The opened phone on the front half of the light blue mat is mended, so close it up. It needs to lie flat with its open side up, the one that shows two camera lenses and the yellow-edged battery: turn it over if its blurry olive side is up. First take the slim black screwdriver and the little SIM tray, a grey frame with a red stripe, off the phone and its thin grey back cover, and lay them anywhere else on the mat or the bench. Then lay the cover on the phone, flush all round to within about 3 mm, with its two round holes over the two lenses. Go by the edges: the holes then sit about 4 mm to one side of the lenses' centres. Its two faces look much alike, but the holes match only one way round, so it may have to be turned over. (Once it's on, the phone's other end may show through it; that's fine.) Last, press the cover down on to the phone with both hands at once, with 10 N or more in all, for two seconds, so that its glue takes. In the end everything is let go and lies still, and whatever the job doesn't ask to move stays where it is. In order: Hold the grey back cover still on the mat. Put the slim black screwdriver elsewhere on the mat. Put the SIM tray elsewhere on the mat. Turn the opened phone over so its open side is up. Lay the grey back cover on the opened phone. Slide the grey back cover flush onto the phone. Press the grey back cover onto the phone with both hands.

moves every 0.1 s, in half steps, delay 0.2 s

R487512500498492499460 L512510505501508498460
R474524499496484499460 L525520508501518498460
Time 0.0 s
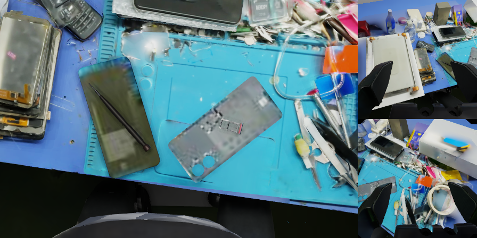C589 R568623259465559573592506539082e569619195 L434604258533559574592496462082e429592186

R443552496491466495466 L558546518503542497466
R419572494486450491485e494490476 L582568524505560497485
R396590493486440488494e500486479 L597584524507574501495
R383592493489434488500 L602592518509580505500
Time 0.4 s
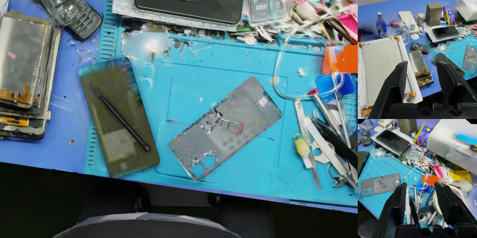C589 R563629258458563566587507549038e569619194 L439608260545556570586494449038e427594188

R376594492493436489500 L602594512511582512500
R380598491494440485500 L597594506513584516500
R384596489496446483500 L589592499512582520500
R389594485495450481500 L582590493511580525500
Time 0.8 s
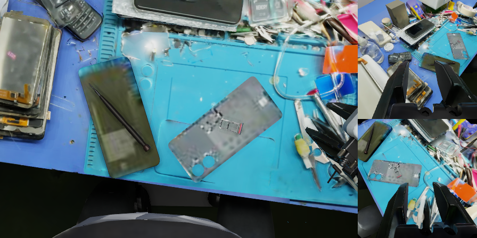C589 R542647257442571540562505579034e569619195 L458624265573553543549504413035e423600199

R415572483497462485500 L575588485510578529500
R439552483497472487500 L568586481508576531500
R469528487498486493500 L562584473506574534500
R484510494500492497500 L554590464499570538500
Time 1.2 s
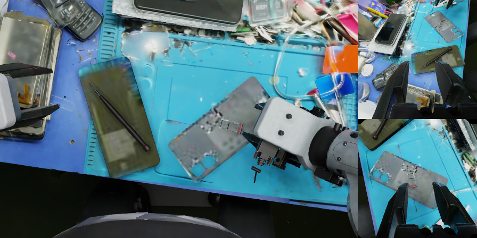C589 R526660255442577525542502591034e570622202 L472637265575565513501518402035e420600216

R494502498 L548600452491568545500
R496498502 L540594453493570552500
R496496502 L529580462496568551500
R496494502 L524570468499564551500
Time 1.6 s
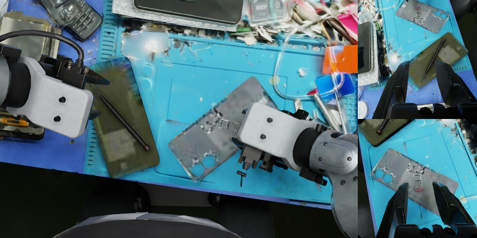C589 R525662254442578523539502592034e570622203 L482648262564576489462518409035e424608230

R496494502 L511552478498548540500
R497496500 L504536483500534531500e533496548
L496518492500518518500e512486529
L498506496501508508500
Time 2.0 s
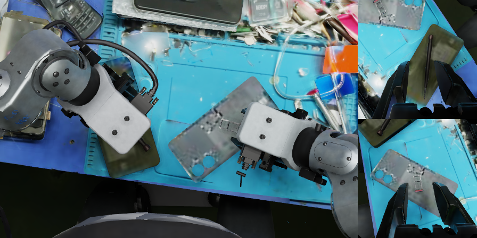C589 R525662255442578523539501592034e570622204 L487660257533589469429502429035e433616243

hold
L503494503
L503494503
L503494503
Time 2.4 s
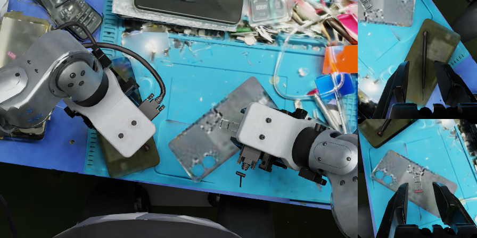C589 R524662255442578523538501592034e570622204 L486662256529590468427498431035e434615245

L503494503
L502494501
hold
hold
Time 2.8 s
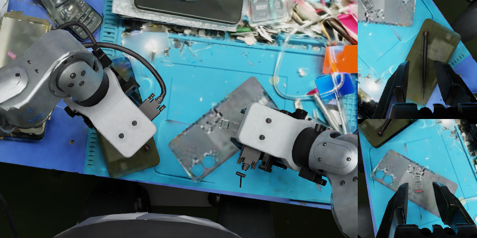C589 R524662255442578523538501592034e570622204 L487661256529590468427499432035e434614245

hold
hold
R499508502500496500500 L497506500
R497516500500490500500 L492514501500502500500
R498534499498486499500 L487530500500504500500
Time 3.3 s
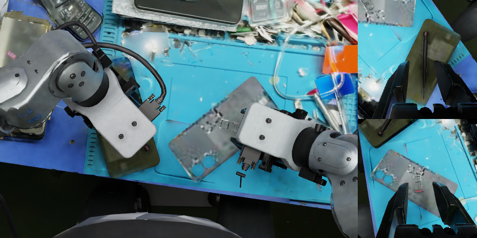C589 R524662255441578523538501593034e570622204 L487661256529590469427500432035e434614245

R497544497498482499500 L482542500500506500500
R498544499498488499500 L487542500e500498500
R498538499500492500500 L493536499e502498504
R500526500 L494526498
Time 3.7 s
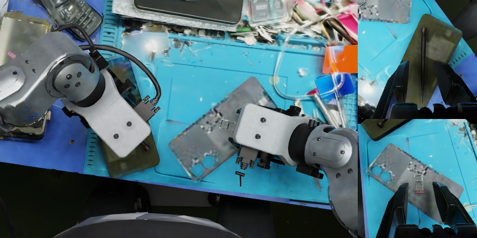C589 R524668254440578518530501596034e570623205 L485666256529590468425500433035e433615244

R497516500 L497518495
R499508502 L500510497
R500508500 L500508497
R501508498 L500506497
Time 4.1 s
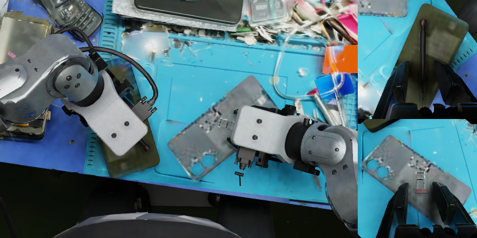C589 R524671255439577518527500596034e570623206 L484669256529590468425500434035e434615245

R503508497 L498504499
R503506497496504499494 L500504497499500502494
R503506497496504499494 L500504497499500502494
R505506497496502499488 L497504497499500502488
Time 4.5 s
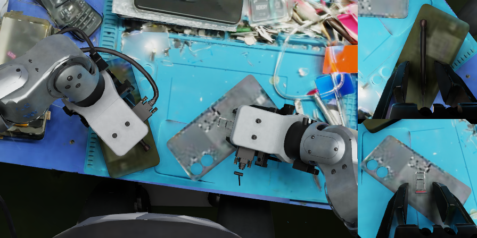C589 R523671255439577518527499596032e569623206 L484669256529590468425500434033e434615245

R505506497496502499488 L498502499499500502488
R504506495496502499488 L498502499500500500488
R505506497496502499489 L498502499500500500489
R505506497496502499490 L497500500500500500491
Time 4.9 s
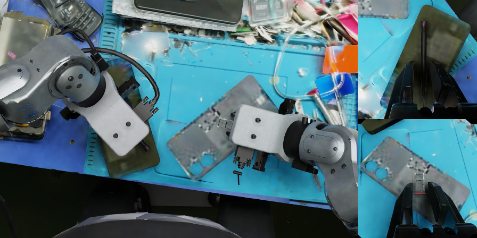C589 R523671255439577518527499596018e569624206 L485669256529590468425500434017e434615245

R504506495496502499491 L496500499499500502493
R504504495496502499495 L497500500499500502495
R504504495496502499495 L498500499499500502495
R504506495496502499495 L497500500500498500495
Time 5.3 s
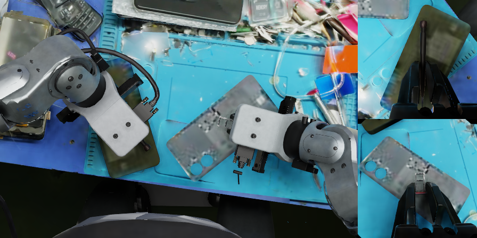C589 R523671255439577518527499596015e569624206 L485669256529590468425501434009e434615245

R504506495496502499504 L500500500500498500504
R504506495
R504504495
R504504495
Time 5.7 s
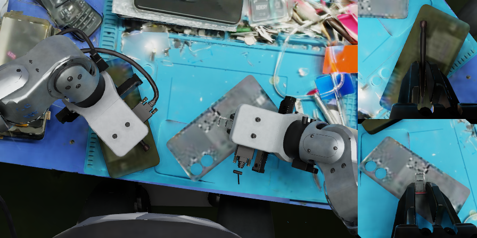C589 R523671255439577518527499596015e569624206 L484669256529590467425500434009e434615245

R504504495
R504506495
R504506495
R504506495
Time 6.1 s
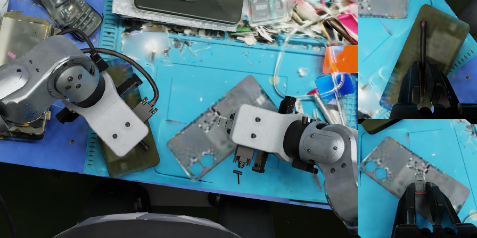C589 R523671255439577518527499596015e569623206 L484669256529590468425500434009e434615245

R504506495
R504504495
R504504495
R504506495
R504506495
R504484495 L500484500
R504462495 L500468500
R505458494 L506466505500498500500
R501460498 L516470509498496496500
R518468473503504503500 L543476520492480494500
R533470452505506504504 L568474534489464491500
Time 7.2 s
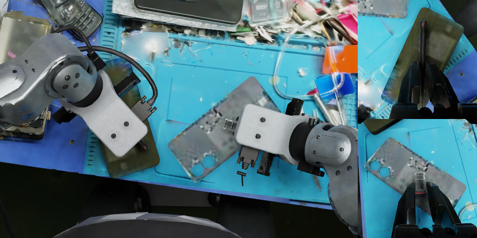C589 R525667254441579517530502595013e571621203 L484666256528590468427499432009e434614246

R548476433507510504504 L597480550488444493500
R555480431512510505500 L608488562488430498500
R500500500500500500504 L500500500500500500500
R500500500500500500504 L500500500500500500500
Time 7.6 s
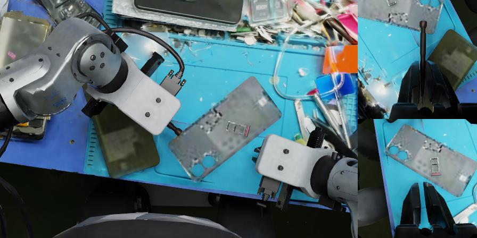C589 R534666240443580519537505593005e571614193 L500663262541586470446496416009e440617249

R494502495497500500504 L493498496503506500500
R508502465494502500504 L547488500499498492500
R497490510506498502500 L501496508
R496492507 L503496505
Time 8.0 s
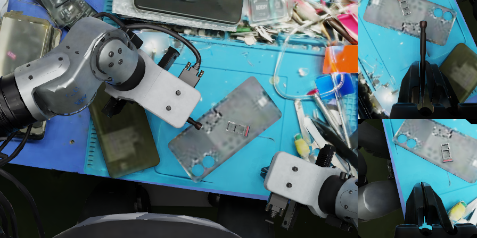C589 R534667239444581518538506592000e571611189 L500663262540586470447496416009e443618251

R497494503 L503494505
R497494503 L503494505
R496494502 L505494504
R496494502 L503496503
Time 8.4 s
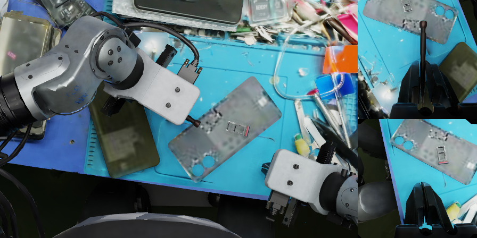C589 R534666240444581519538505592000e571612189 L500663262540586470447496415009e443618251

R497496500
hold
hold
hold
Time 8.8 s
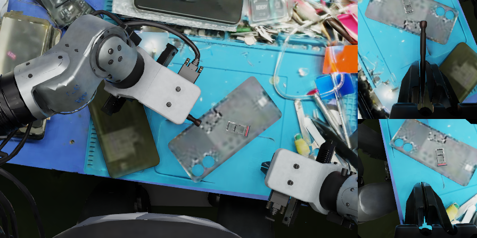C589 R534666240443580519538505592000e571612190 L500663262541586470447496415009e443618251

hold
R498500506501498498534
R494498513503496497534
R481494531501492493523
R474492543501490490505
R470492551500488487500
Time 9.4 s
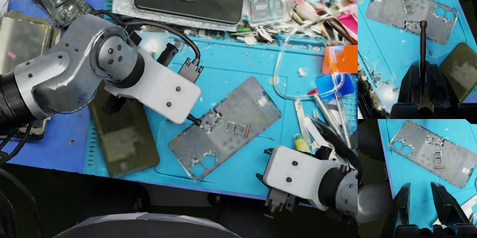C589 R532665242443580519536504593033e572614194 L500663262541586470447496415009e443618251

R474496546499490486500
R482498534497492487500
R489502519496496492500
R496504507
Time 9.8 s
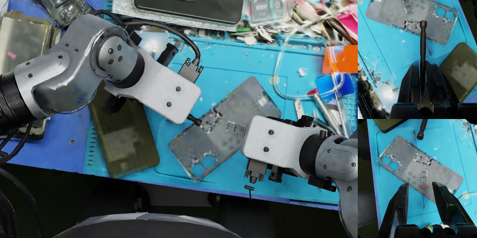C589 R527662252446583516528500596033e573619205 L500663262541586470447496415009e443618251

R499502504
R502502504
R502500507
R500500506
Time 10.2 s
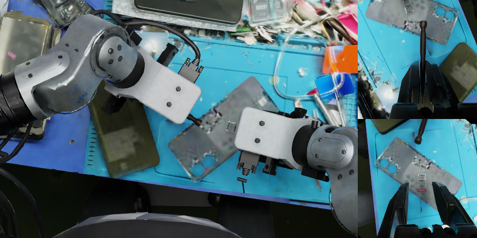C589 R526663252447584513528502596033e573620208 L500663262541586470447496415009e443618251

R500500506
R500500506
R500500506
hold
hold
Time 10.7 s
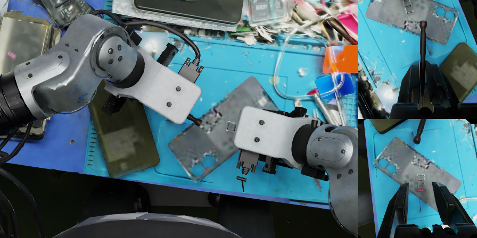C589 R526663253448584514528501596033e573620209 L500663262541586470447496415009e443618251

hold
hold
R500506500
R500512500
R500526500500502500500
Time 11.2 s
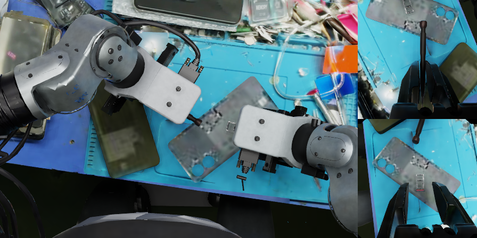C589 R526663253448584514528501596033e572621209 L500663262541586470447496415009e443618251

R500538500
R501538498
R501534498500502500500
R501524498
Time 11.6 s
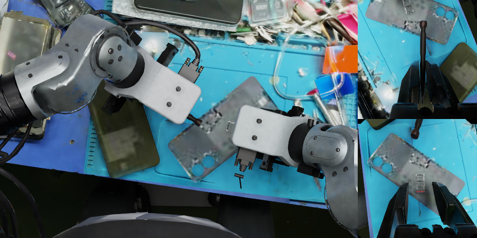C589 R526668253448584515529501596033e571622208 L500663262541586470447496415009e443618251

R498516499
R500508497
R501506496
R504506495
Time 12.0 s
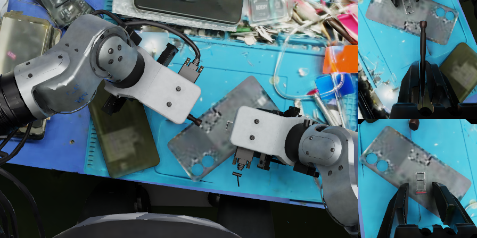C589 R526671254447584516529500596033e571622207 L500663262541586470447496415009e443618251

R502506494
R504506495497502497494
R504506495497502497494
R504504495497502497488
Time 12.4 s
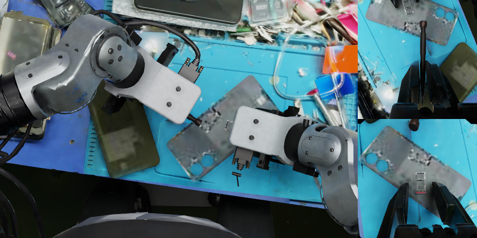C589 R526671254447583516528499596032e571622207 L500663262541586470447496415009e443618251

R504504495496502499488
R504504495496502499488
R504506495497502500489
R504504495497502500491
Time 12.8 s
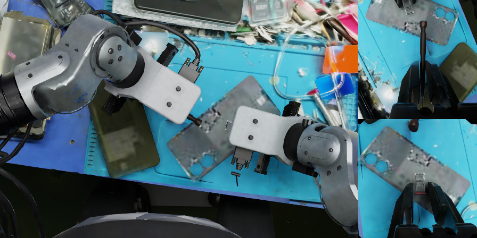C589 R526671254447583517529499596017e571622207 L500663262541586470447496415009e443618251

R503504497498500499492
R503504497498500499495
R503504497498502499495
R504504495497502500504
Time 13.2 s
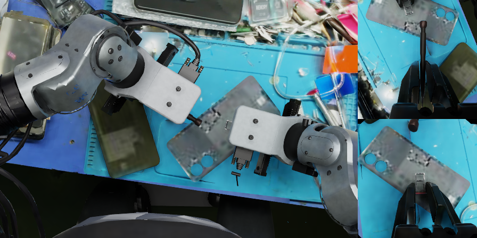C589 R526671254447583517529499596015e571622207 L500663262541586470447496415009e443618251

R503502497
R503502497
R503504497
R503504497
R503504497
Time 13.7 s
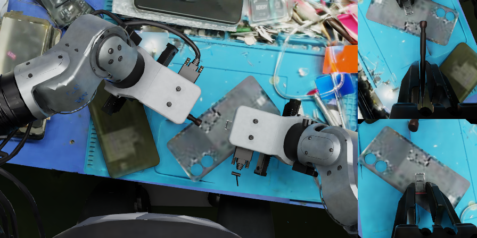C589 R526671254447583517528499596015e571622207 L500663262541586470447496415009e443618251

R503502497
R501502496
R503502497
R503502497
R503502497
R503504497
R503504497
R503500497
R503498497 L500498500
R503490497 L512500507500492500500
R503482497 L525502513500484500500
R501476498 L558506530499462502500
R497472503 L581510547499444504500
R496474505 L592512562502434510500
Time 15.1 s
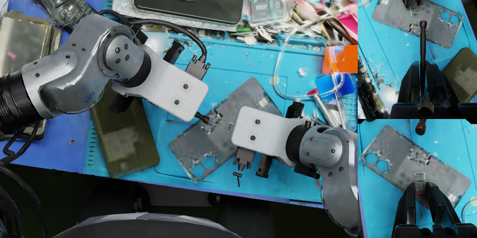C589 R527670253449585515531501595015e571622207 L504662264543586473451497413009e446619252

R496478505 L581516571507430516500
R496478505 L555526562509446518500
R495478503 L530538549507462516500
R504474493 L503544531505480512500
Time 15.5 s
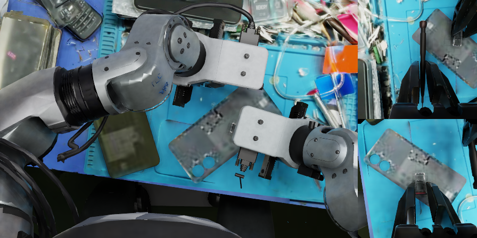C589 R527667253449585516531501595015e572621207 L524664273547588491486497401009e463622255

R511472481 L500540516505492507500
R524476462503496503500 L496528507
R529480454506494502500 L500518500
R534484450509492502500 L501510498
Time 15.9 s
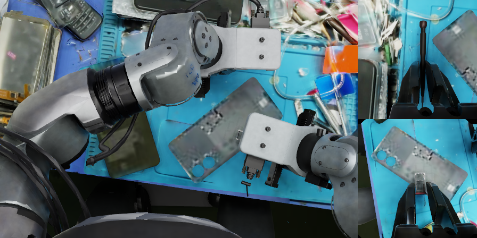C589 R530665248450585514532503595015e573617202 L524670277543590497496499400009e469623255

R534486456510492503500 L501506498
R524500471512494505500 L500504497502502501524
R518514484510496503500 L500504497502502501524
R507526498509496502500 L500482497502502501516
